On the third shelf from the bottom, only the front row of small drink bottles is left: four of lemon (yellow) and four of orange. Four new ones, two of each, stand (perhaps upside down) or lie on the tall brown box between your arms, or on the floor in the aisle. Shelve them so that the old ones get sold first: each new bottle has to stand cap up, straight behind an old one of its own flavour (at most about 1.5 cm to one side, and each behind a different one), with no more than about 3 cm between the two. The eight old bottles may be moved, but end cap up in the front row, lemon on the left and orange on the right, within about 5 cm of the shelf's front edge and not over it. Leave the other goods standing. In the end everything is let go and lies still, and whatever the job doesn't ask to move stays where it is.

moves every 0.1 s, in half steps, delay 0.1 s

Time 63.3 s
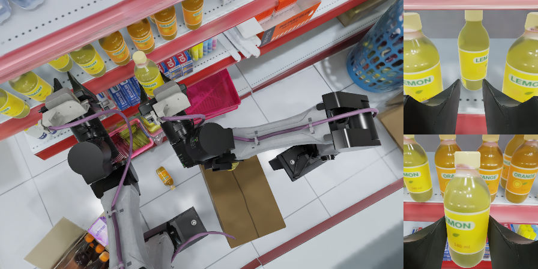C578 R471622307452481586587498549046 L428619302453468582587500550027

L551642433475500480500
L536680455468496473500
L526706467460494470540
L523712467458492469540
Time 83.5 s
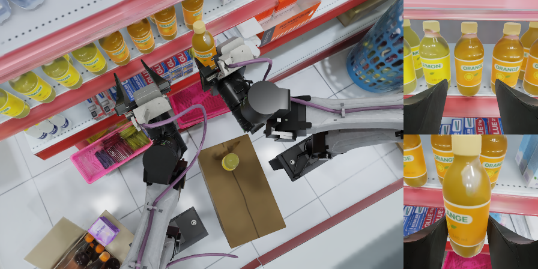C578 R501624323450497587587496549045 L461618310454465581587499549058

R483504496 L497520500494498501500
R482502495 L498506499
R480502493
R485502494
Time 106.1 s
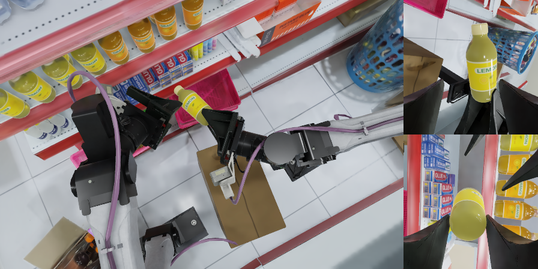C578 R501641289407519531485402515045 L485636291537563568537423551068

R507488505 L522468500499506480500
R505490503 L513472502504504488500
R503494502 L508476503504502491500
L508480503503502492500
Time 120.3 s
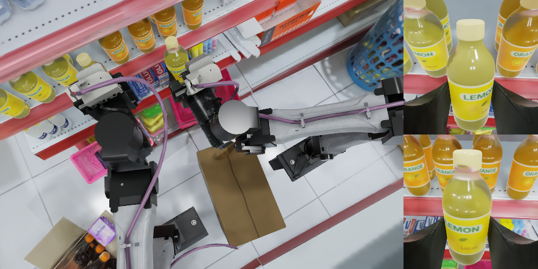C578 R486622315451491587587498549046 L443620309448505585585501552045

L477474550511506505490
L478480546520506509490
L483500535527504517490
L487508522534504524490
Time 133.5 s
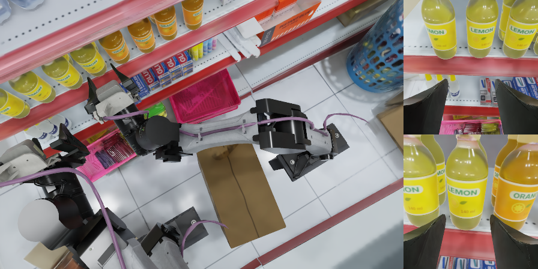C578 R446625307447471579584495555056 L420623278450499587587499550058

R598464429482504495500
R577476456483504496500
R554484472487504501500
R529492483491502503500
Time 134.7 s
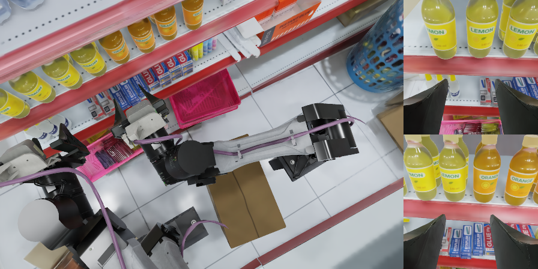C578 R461619297447480583585499553056 L420623278450499587587499550058

hold
hold
hold
hold
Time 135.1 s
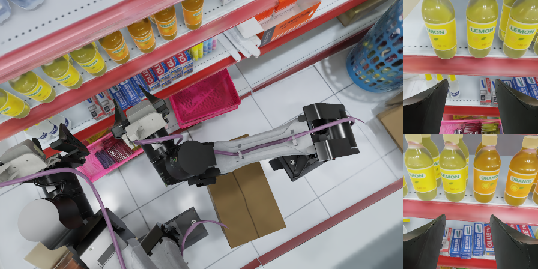C578 R460620297447480583585498553056 L420623278450499587587499550058

hold
hold
hold
hold
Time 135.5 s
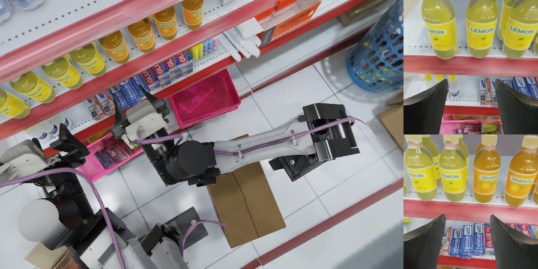C578 R460620297447480583585498553056 L420623278450499587587499550058

hold
hold
hold
hold
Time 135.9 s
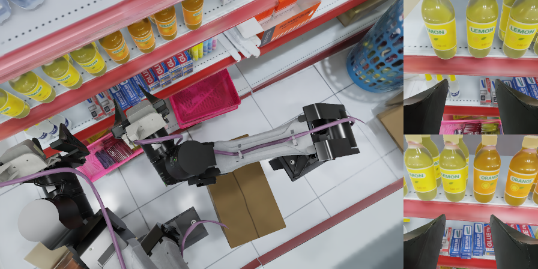C578 R460620297447480583585498553056 L420623278450499587587499550058

done
